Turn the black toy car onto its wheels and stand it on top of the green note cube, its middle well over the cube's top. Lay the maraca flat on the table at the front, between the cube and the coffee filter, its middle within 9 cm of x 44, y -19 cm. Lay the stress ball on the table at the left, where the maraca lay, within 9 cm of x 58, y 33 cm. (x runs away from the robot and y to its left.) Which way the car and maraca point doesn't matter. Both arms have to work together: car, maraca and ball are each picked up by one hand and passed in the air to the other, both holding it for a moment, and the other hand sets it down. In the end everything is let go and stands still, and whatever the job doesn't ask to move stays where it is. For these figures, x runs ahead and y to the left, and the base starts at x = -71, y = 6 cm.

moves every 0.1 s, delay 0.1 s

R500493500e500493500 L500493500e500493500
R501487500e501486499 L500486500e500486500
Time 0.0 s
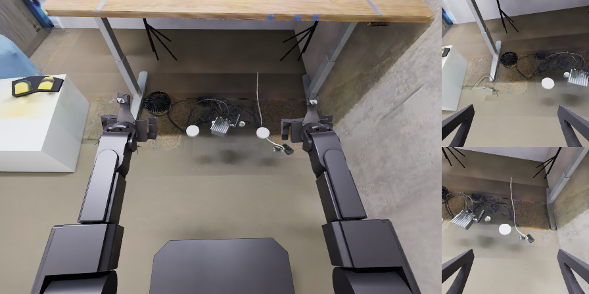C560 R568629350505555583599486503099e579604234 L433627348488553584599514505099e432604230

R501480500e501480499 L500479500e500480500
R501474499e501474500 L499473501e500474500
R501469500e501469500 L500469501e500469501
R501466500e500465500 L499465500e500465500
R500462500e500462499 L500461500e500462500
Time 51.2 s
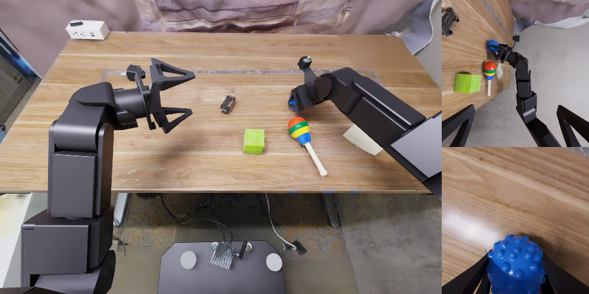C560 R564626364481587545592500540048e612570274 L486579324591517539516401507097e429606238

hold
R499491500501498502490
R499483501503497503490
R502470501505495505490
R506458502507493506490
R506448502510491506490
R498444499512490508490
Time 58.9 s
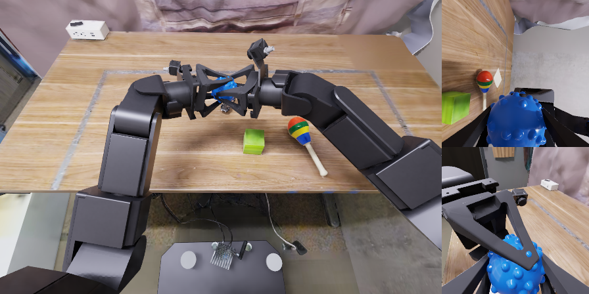C560 R500583333410526535536500593048e603582270 L506584334590518539516402507047e441606249

L500498499500500500460
L500498499500500500460
L500498499500500500460
L500498499
L501498500
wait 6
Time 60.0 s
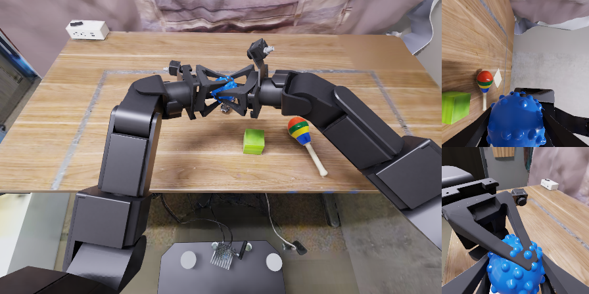C560 R500583333410526535536500593048e603582270 L506584334590518539516402508047e442606249

R500500500500500500533
R500500500500500500533
R500500500500500500528 L500498500
R501500501500500500508 L498498501
L498498501
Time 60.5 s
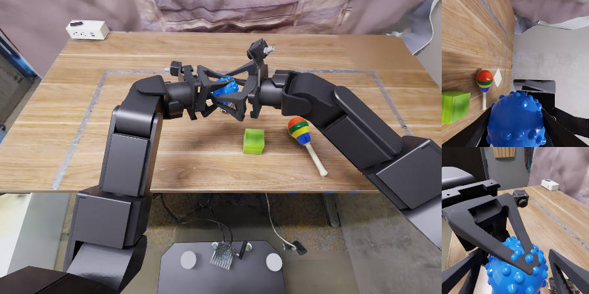C560 R499583333410526534535500593079e604582269 L506584334590518539516402508047e442606249

L498498501
L498498501
R513497495 L498498501
R526492490 L498499500
R539491487 L490497496502500504490
R545492490 L481496493504501507490
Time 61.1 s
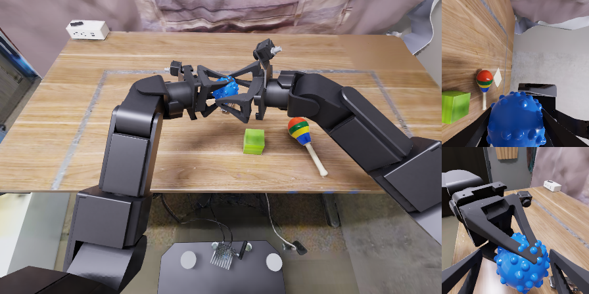C560 R508581329409526533534501594079e609580266 L505583333590519538518402507047e438605249

R539492491 L475494492506501509490
R528494493495502503500 L466498496506501513490
R521496496489502507500 L463498498507502515490
R514499498491502505500 L469498501506501512490
R516502502491502504500 L471502506506501512490
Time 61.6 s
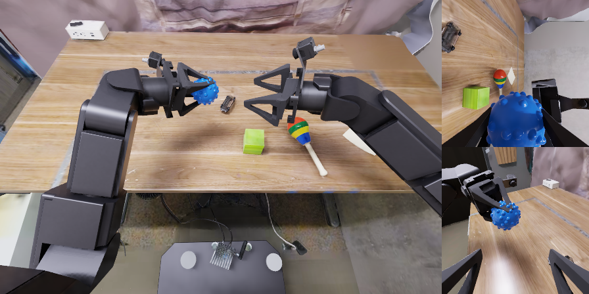C560 R517579326408523531534513593079e618576260 L491582332587532539535406498047e427602250

R517501502489502506500 L470506512506502513490
R519505505490504504500 L468508515504500513490
R519505504489504505500 L465512519503499514490
R519504503487503506500 L467514517503501514490
R519505504489503504500 L466514518503500513490
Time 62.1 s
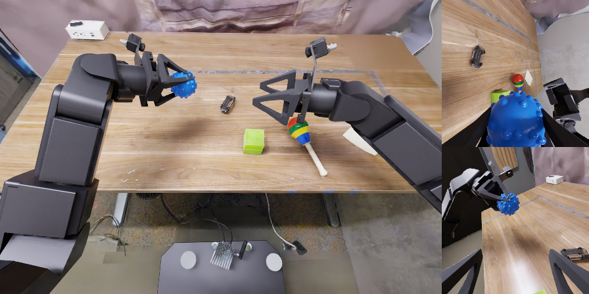C560 R521578325405517527531536588079e620575257 L479583337581544540553416486047e415595253

R519506505490504504500 L464513518503499513490
R519505504488504506500e504500489 L463515518503500514490
R518506504489503505500 L465513517502500513490
R518505505489504506500 L463513518502499513490e474476505
R519504505488503506500 L463513518503500514490e474475505
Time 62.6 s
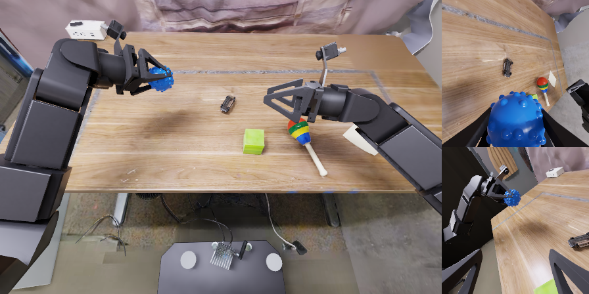C560 R526579325404510526527558576079e621575254 L464586345570557543569432476047e403586256

R519506503490503504500 L463514516502500513490
R520506505489504504506 L461513518502499513490
R519505503487503506506 L461514518503499514490
R518505503490503504500 L462512516503499512490
R518506504489503505500 L461512516503498512490
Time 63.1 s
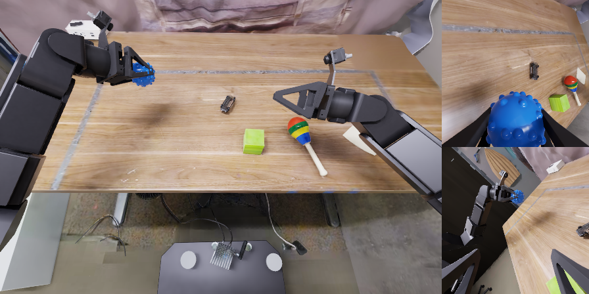C560 R531581326404506527522573564084e623575252 L451589352560565546580449469047e396578258

R519504503487503506500 L459514517503499514490
R518506504490503504500 L464513515502499512490
R520505502489503505506 L464520514503498514490
R521505503485503508506 L466528512505500517490
R523506503485503507506 L473538507503500516490
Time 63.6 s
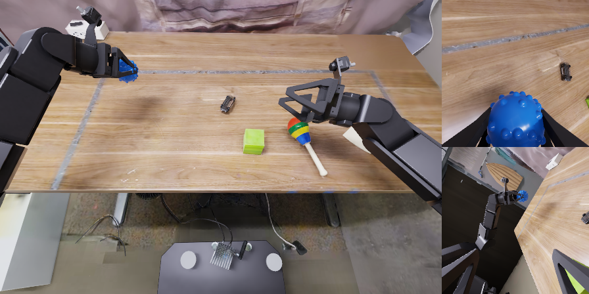C560 R536581325404498527511589545090e624575249 L438595359544572553589474462047e393573260

R522506504486504506500 L479542503503499515490
R518504503490503504500e499505486 L486535499502499511490
R517504502490503504500e497509484 L491539494500500510490
R516500504489504509500 L491543496501500511490
R511501501490502507500 L494541494500500508490
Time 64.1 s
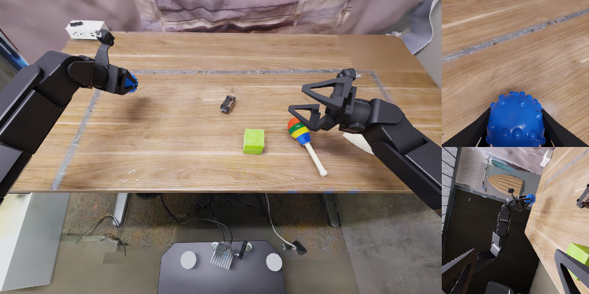C560 R543583326405494530502597523092e625576244 L433609362529574560592497460047e392573259

R514503503490503506506e493511486 L494538494498499505490
R515502502489503507506e491515483 L498533495497499501490
R513499503491504509500 L498530496497499500490
R508499501495502504500 L497523495497499501490
R511498503494502505500e485517487 L496521495497499501490
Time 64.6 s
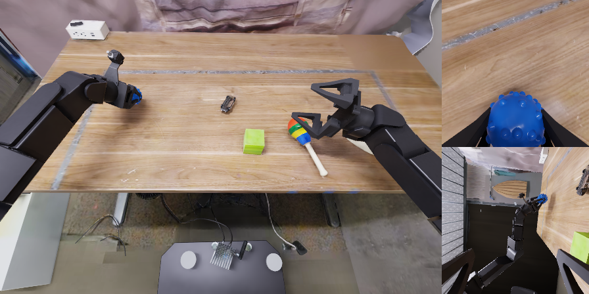C560 R548585326406492533493600504098e621583238 L432620361526575561592501460047e394575259

R512499502491502507500e479524484 L497519496
R510497503492504508500 L497520495497499501490
R508498501495502504500 L497518495497499501490
R510496501496502504500e488511492 L498514495
R511496501494502505500e484514490 L498511495
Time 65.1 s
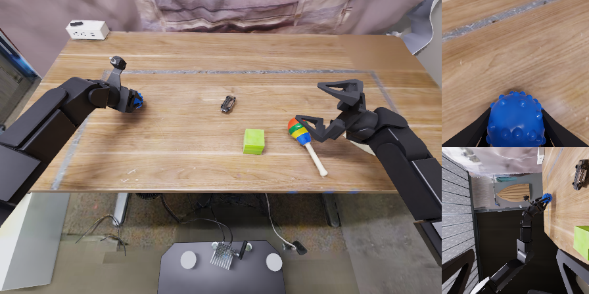C560 R551586327407490536486599491098e615589234 L432623361526575561592501460047e395576259

R509498500494503507500 L498510496
R509498499494502506500 L498510495
R508497500496501503500e490507495 L498510495
R504495501e492505497 L499508496
R501496500 L499504499
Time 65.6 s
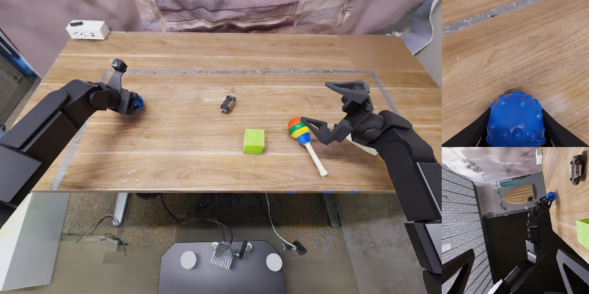C560 R554587327409487539479596482098e610593231 L432625360525577559592500461047e395576259

R502496500
R502496500
R502496500
R502497500
R501498500
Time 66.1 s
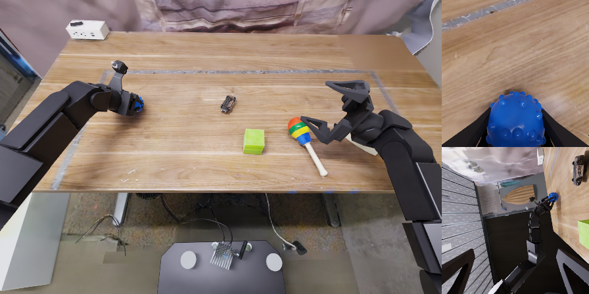C560 R554586327409487539479596483098e609594231 L432626360525577559592500461047e395576259

hold
L499500500500500500539
L499500500500500500539
L500499499500500500533
L501498499500500500512
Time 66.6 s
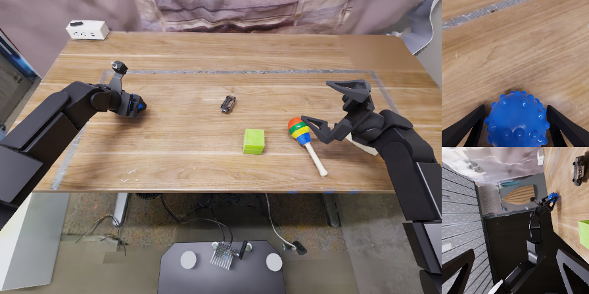C560 R554586327409487539479596483098e609594231 L431626360525577559592500461083e395576259

L501497500
L502497500
L501498500
L500492497
L498487494
L496475491
L492468488
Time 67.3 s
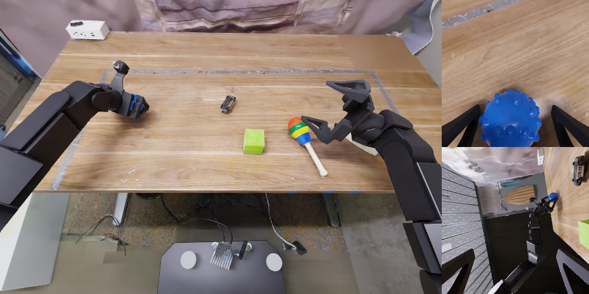C560 R554586327409487539479596483098e609594231 L434624358526578557592499460084e394576257

L490456486
L496449484
L516456489502502499500
L528466496501502500500
L534473500500502500500
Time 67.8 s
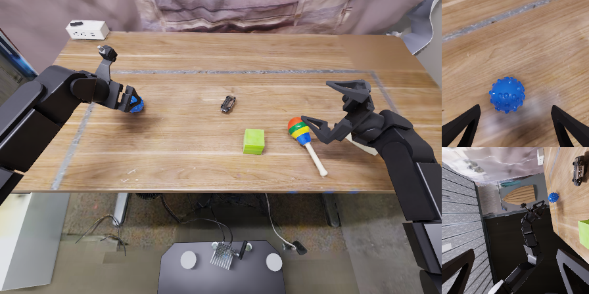C560 R554586327409487539479596483098e609594231 L433609351522580556593500462084e391574255

L543474504501503499500
L546479503501503499500
L544483502500503500500e524510519
L529487502e516506512
L530486503
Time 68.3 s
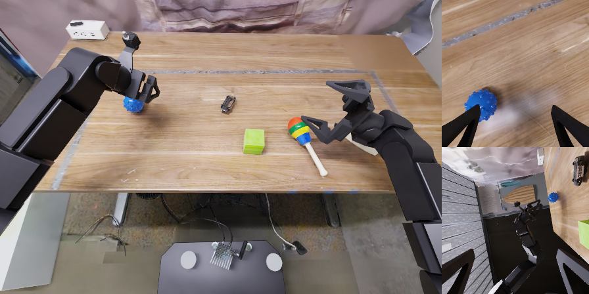C560 R554586327409487539479596483098e609594231 L452603353524581553591500460084e398577262

L531487503500500500500
L543485503500502500500
L534486502501504499500
L529490502500503499500
L529493502499500501500
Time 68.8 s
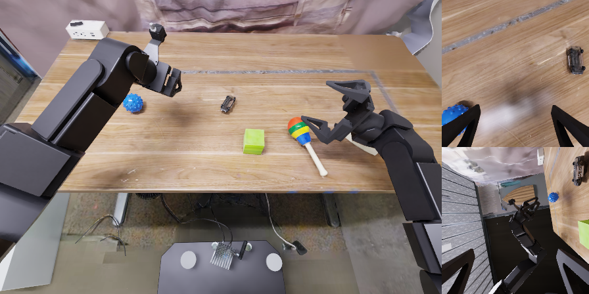C560 R554586327409487539479596483098e609594231 L464600354523583551591500460084e407579270

L540493504499501501500e522495523
L532495502e513492518
L524500503499501500493
L526506503497499500493
L538506503497501501500
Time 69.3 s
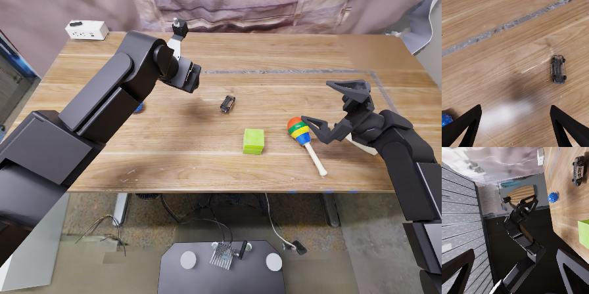C560 R554586327409487539479596483098e609594231 L481599355522584550591500459077e416578278

L528501503
L522502504499500501500e514491515
L524506505498499502500e517490517
L529507504497501502500
L523503502
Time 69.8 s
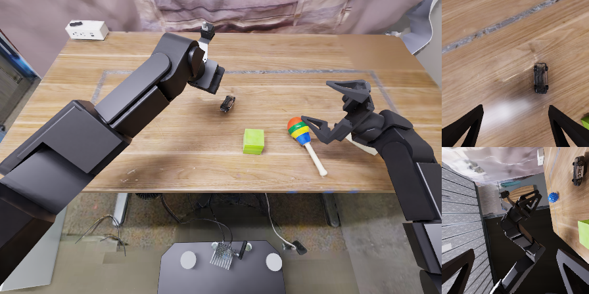C560 R554586327409487539479596483098e609594231 L494601357522585548591501458077e425577284

L516503502498500500494
L512503505498499501494
L515502505e512490511
L516501503e510489511
L509501502
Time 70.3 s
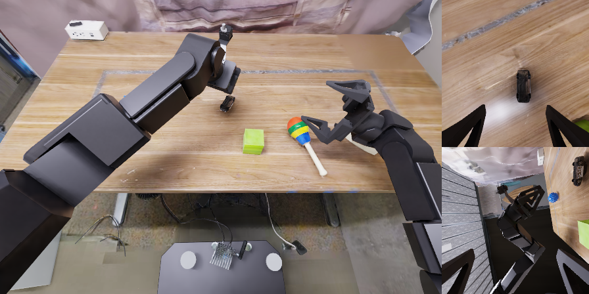C560 R554586327409487539479596483098e609594231 L502602358522586547590500457071e432576288

L506502502
L508502501
L508501501498500500500
L508501502e505490508
L507500503e505489509
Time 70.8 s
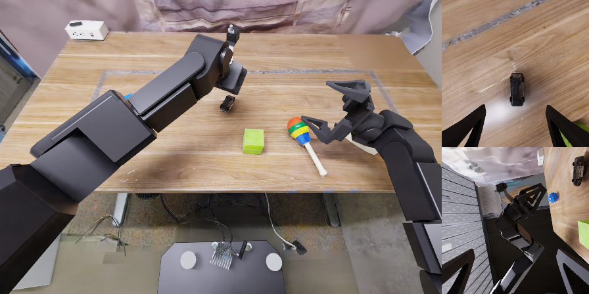C560 R554586327409487539479596483098e609594231 L506603358522586545590500457071e434574290

L503500503
L501500502
hold
hold
hold
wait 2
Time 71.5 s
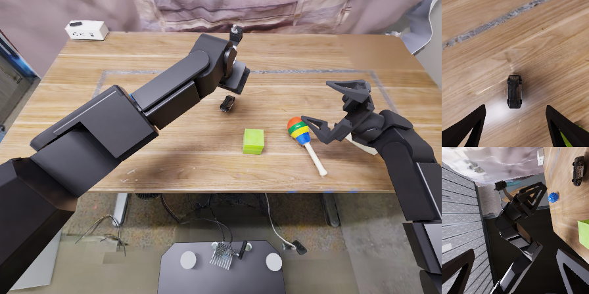C560 R554586327409487539479596483098e609594231 L507603358521587545591500457071e435573291

hold
L500512502
L500526505
L499538504
L499542500496500502500
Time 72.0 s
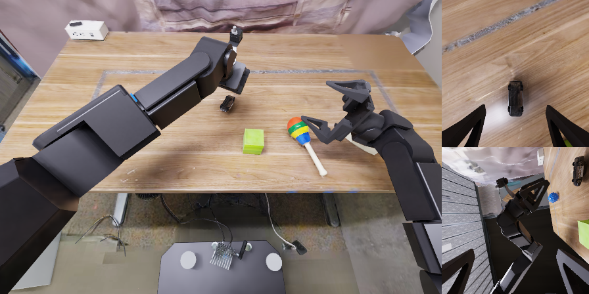C560 R554586327409487539479596483098e609594231 L507609362522585548590500457071e436573291

L499537499496500502500
L499527501
L500522500
L500521499
L500519498
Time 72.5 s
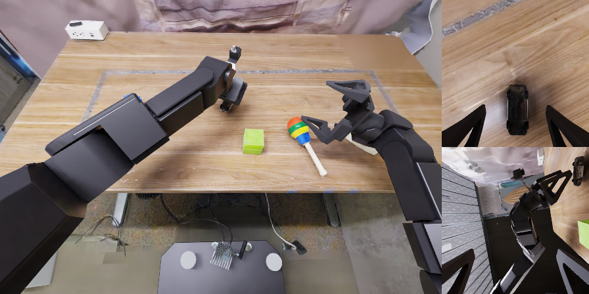C560 R554586327409487539479596483098e609594231 L508621364521586546590501457071e440576290

L499515497
L500513497
L501512497
L501513496
L500513496
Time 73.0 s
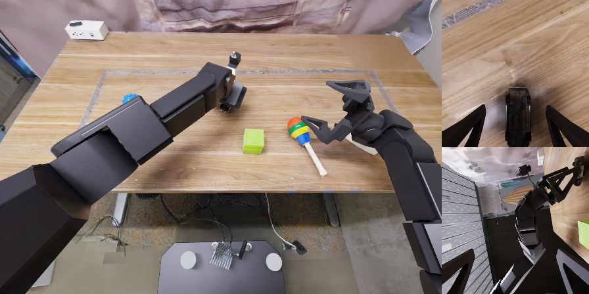C560 R554586327409487539479596483098e609594231 L508624364521586546590501457071e441577290

L500512496
L501509496
L501506496
L500505496
L500504496
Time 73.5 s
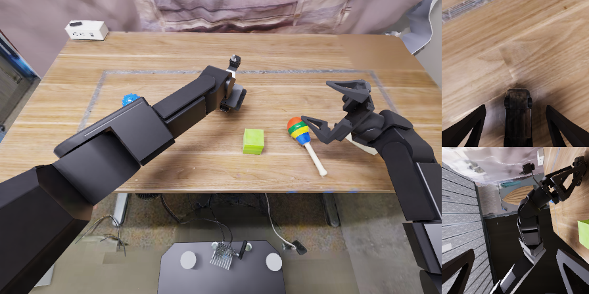C560 R554586327409487539479596483098e609594231 L508626364521587545590501457071e442577290

L500504496
L500504497
L500501498
hold
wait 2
L500499500501500500460
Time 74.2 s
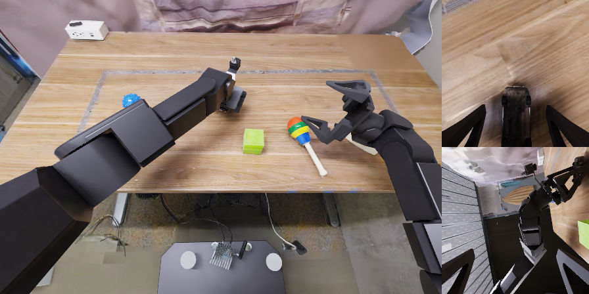C560 R554586327409487539479596483098e609594231 L508627363521587545590500457071e442578289

L500499500501500500460
L500499499500500500460
L500498500500500500465
L500498501501500500472
L500498501501500500472
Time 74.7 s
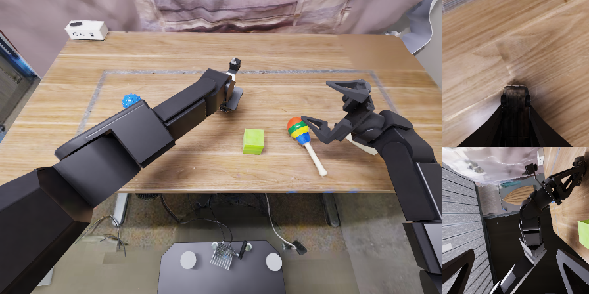C560 R554586327409487539479596483098e609594231 L508628363521587544590500457029e441578289

L499498500500500500472
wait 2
L500491501503502496490
L500483501506504492490
Re484510498 L499474500509506488490
Re479514498 L493469503511506486490
R499494502501502503500 L492468502511507485490
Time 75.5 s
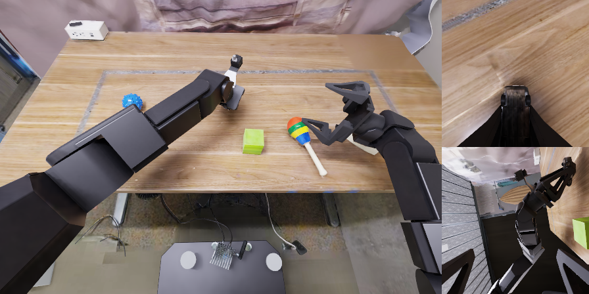C560 R554586327409486539478596483098e607596230 L511621363537577552585494448028e436580286

L495467501510507485490
R502500499e482510500 L494468499510506486490
R502500499e476513500 L494469497511506486490
R492495503501502503500 L492472492511507486490
R481499500 L491474490510507486490
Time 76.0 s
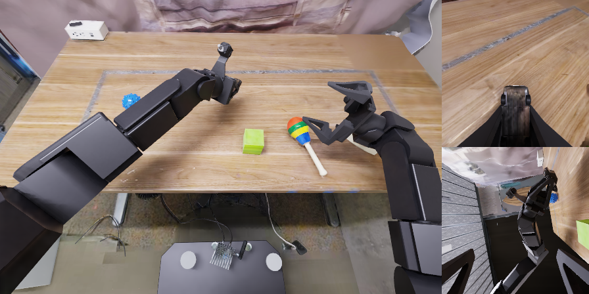C560 R554586327409486540477596483098e599600230 L511607360562553557573485434028e425582280

R476500500e469514504 L489475488510506486490
R470501499e463517504 L489476486511506486490e480507480
R467495501501500503500 L489478482510507486490
R469498500 L488479482510506486490
R467501499 L487478483511506487490
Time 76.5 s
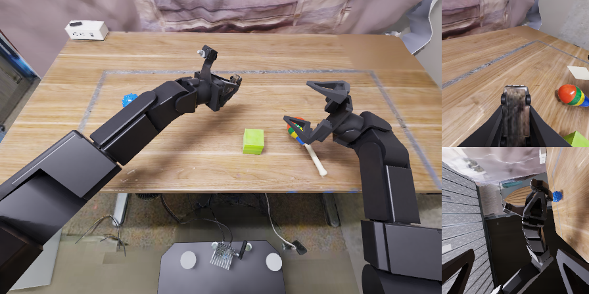C560 R541586327410486541478596484098e588605231 L510597351581523554559482421028e416585271

R464501498 L488478483511506487490
R467501498e469509503 L489479482510506487490
R472501498e471508502 L489481482510506488490
R482499499 L490488491507503493490
R487501499 L490490494505502495490
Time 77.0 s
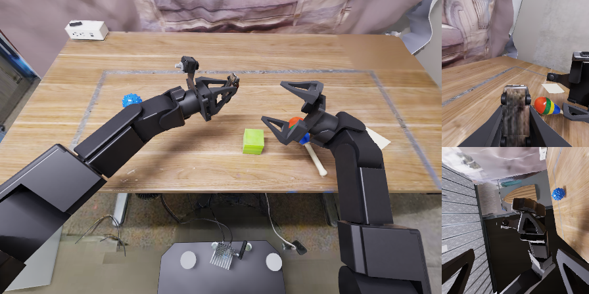C560 R528586326409485540477596484098e580608231 L508588341589494545544484411028e411586265

R490502500 L491487493507503493490
R488502499 L490490493506502494490
R489501499 L490494496504501496490
R491502500 L490495498504501497490
R492502500 L490495500504500498490
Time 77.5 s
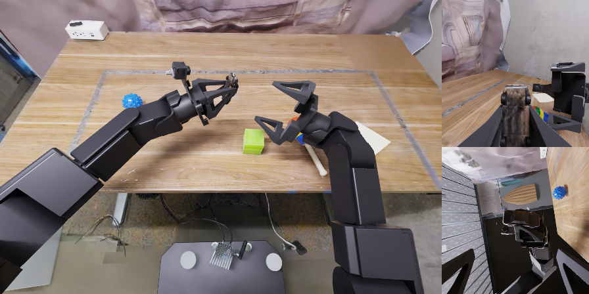C560 R525586326409485540477596484098e578609232 L508584336590481538537488408028e410586264

R492502500 L491496500503500498490
R492502500 L491496499503501498490
R493502500 L491497499503500498490
R493501500 L490499502502499499490
R495501500 L491501504
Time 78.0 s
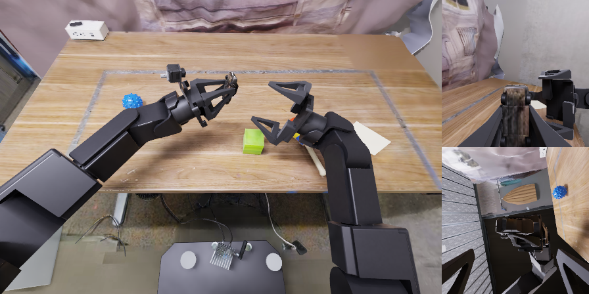C560 R523586326409485540477596484098e577609232 L507581333590473534533490406028e410586263

R496501500 L492501506
R497501500 L492501506
R497502500 L492501506
L492501506
L494501505
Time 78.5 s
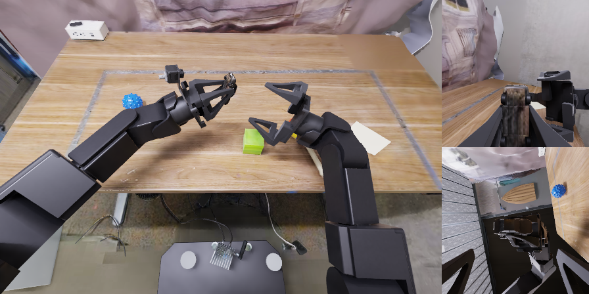C560 R521587326409486539478596483098e575609232 L506581333590474535534491406028e409586263

R502499501 L497500503
R502499501 L499499502
L499499501
hold
hold
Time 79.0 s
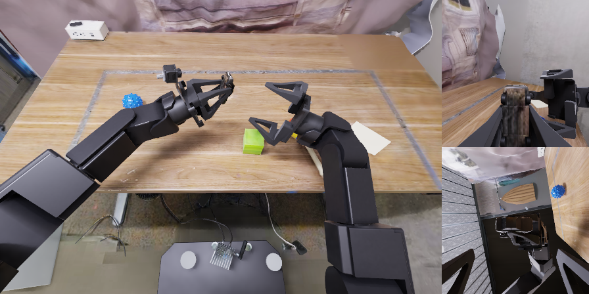C560 R521587326409487540479596483098e573609233 L505582334590474536534491407028e409586263

hold
R489497504
R478495508
R468493510
R467496509
R473499507
R479503506497498500500
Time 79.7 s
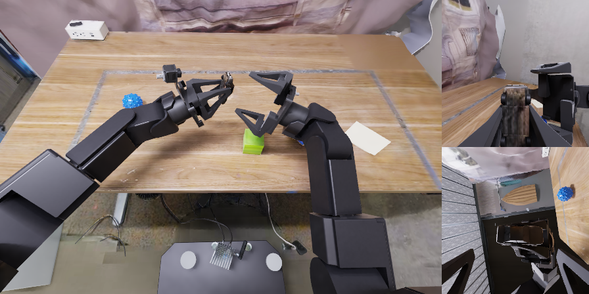C560 R511583331409486540478596485098e568610237 L505582334590474536535491407028e409586263

R482504505498498500500
R484504505
R486504504
R488504502
R489504502e505497505
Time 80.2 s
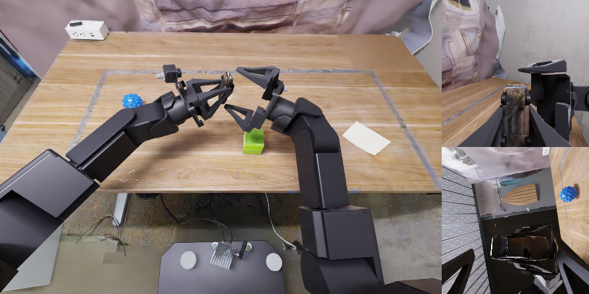C560 R506582333409486539478596484098e565609241 L505582334590474536535491407028e409586263

R489504502e507497506
R490505501498498499500
R495507503
R496507501
R496507500
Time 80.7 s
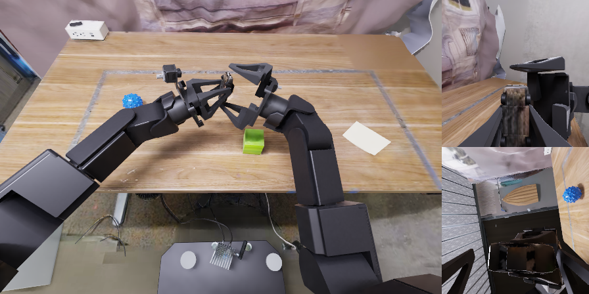C560 R502582334409485540477596484098e564609243 L505582334590474536535491407028e409586263

R497506499
R498506499
R498506499
R498506499
R499505499
R501503500
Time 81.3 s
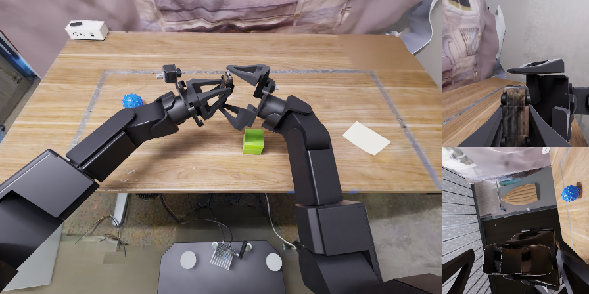C560 R501583334409486539478596483098e564609243 L505582334590474536535491407028e409586263

R501502500
hold
hold
hold
R501499500500500500460
